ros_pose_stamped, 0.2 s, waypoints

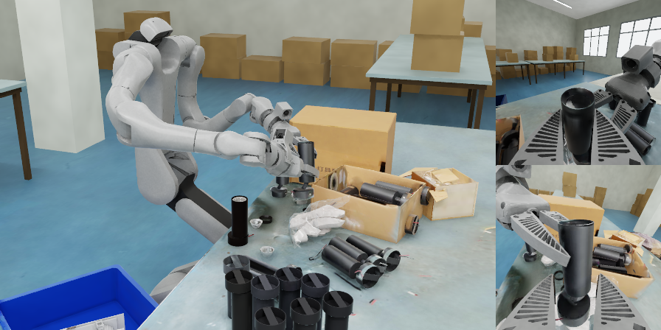R 562 -131 224, 20 85 -49, 98 -15 14, 76. L 557 -101 274, 68 -70 -21, -71 -71 4, 53. Camera 950 -1733 850, -32 88 -34, 94 34 0
right_pose: {position: {x: 0.5621, y: -0.1314, z: 0.2236}, orientation: {x: -0.631, y: -0.589, z: -0.420, w: 0.280}}
right_gripper: {position: 0.0756}
left_pose: {position: {x: 0.5570, y: -0.1007, z: 0.2739}, orientation: {x: 0.724, y: -0.287, z: 0.573, w: 0.254}}
left_gripper: {position: 0.0535}

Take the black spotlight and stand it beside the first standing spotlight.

right_pose: {position: {x: 0.5646, y: -0.1680, z: 0.2334}, orientation: {x: -0.627, y: -0.605, z: -0.417, w: 0.260}}
right_gripper: {position: 0.0769}
left_pose: {position: {x: 0.5497, y: -0.0942, z: 0.2738}, orientation: {x: 0.728, y: -0.283, z: 0.571, w: 0.252}}
left_gripper: {position: 0.0355}
